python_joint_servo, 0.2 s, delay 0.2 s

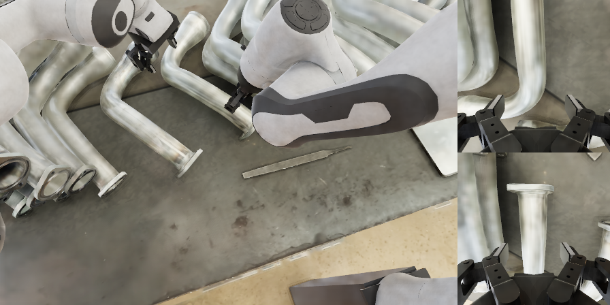R joints 7 9 16 -134 -7 163 123, 551 -148 180, 33 14 -93, -63 77 -11, 69. L joints -10 53 -27 -62 17 123 68, 728 10 173, 13 -19 -97, -56 80 -23, 78. Camera 148 4 762, 41 -13 -90, -28 -96 1
right.servo_j([0.117, 0.153, 0.279, -2.337, -0.127, 2.844, 2.155])
right.gripper.move(0.069)
left.servo_j([-0.172, 0.933, -0.466, -1.087, 0.298, 2.150, 1.186])
left.gripper.move(0.078)

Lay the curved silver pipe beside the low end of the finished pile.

left.servo_j([-0.177, 0.942, -0.464, -1.074, 0.299, 2.155, 1.185])
